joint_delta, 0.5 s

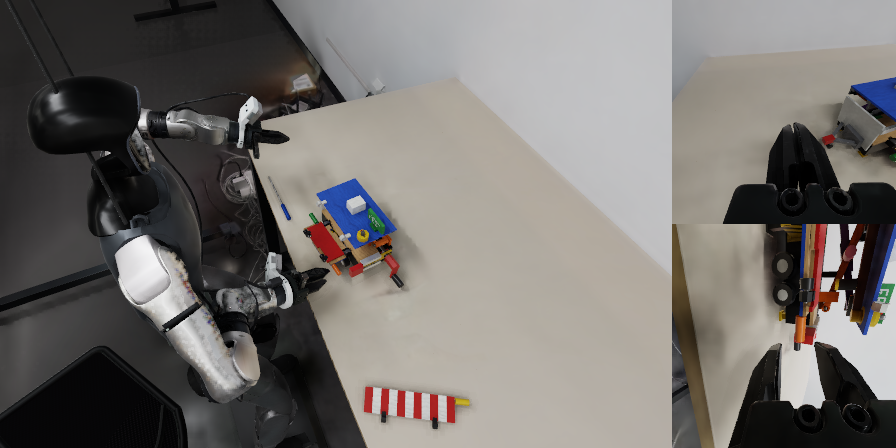R joints -22 -49 79 -38 -31 71 -14, 284 -108 51, 93 19 -32, 32 4 95, 25. L joints 16 79 9 -28 -78 14 9, 323 227 167, 93 -20 -30, -21 -98 -1, 0. Camera 117 -545 792, 26 58 -77, 92 -40 0

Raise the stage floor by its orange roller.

R482515484535509478506501 L500500499500500500500500
